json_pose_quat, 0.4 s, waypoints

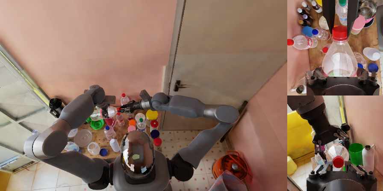R 396 108 444, 17 85 -50, 92 -32 -23, 29. L 414 193 383, 15 -3 -99, -98 11 -16, 78. Camera -157 -23 1407, 56 -3 -83, -9 -100 -2
{"right": {"position": [0.396, 0.108, 0.444], "rotation": [0.367, -0.737, -0.454, -0.340], "gripper": 0.029}, "left": {"position": [0.414, 0.193, 0.383], "rotation": [0.048, -0.663, 0.744, -0.062], "gripper": 0.078}}

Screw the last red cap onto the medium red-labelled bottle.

{"right": {"position": [0.397, 0.107, 0.443], "rotation": [0.367, -0.738, -0.454, -0.340], "gripper": 0.045}, "left": {"position": [0.415, 0.195, 0.384], "rotation": [0.049, -0.664, 0.744, -0.062], "gripper": 0.062}}
